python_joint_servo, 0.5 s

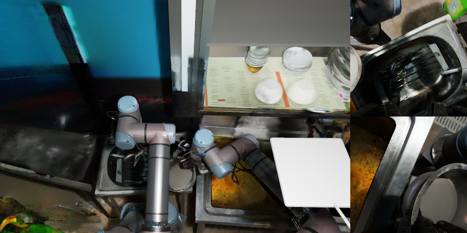R joints 143 -81 87 -102 -87 15, 227 253 188, 2 12 -99, -64 77 8, 11. L joints 110 -120 103 -76 -90 24, 217 525 286, 6 2 -100, 7 100 3, 44. Camera -303 106 1340, 55 24 -80, 37 -93 -2
right.servo_j([2.501, -1.418, 1.521, -1.779, -1.511, 0.258])
right.gripper.move(0.011)
left.servo_j([1.916, -2.097, 1.798, -1.334, -1.566, 0.427])
left.gripper.move(0.044)

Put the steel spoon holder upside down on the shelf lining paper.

right.servo_j([2.657, -1.581, 1.577, -1.804, -1.975, -0.402])
right.gripper.move(0.000)
left.servo_j([1.920, -2.094, 1.793, -1.333, -1.566, 0.431])
